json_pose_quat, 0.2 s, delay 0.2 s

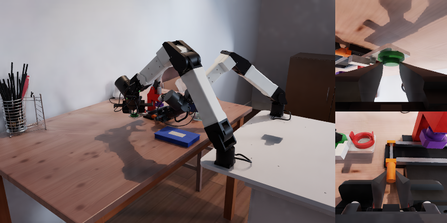R 450 80 14, 85 -9 -52, -8 -100 3, 15. L 513 177 58, 47 -56 -68, 76 65 0, 24. Camera -343 1109 502, 55 -77 -33, -81 -58 1
{"right": {"position": [0.450, 0.080, 0.014], "rotation": [0.034, 0.872, -0.028, 0.488], "gripper": 0.015}, "left": {"position": [0.513, 0.177, 0.058], "rotation": [0.363, 0.383, 0.832, -0.170], "gripper": 0.024}}

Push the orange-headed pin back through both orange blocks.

{"right": {"position": [0.451, 0.079, 0.013], "gripper": 0.032}, "left": {"gripper": 0.000}}
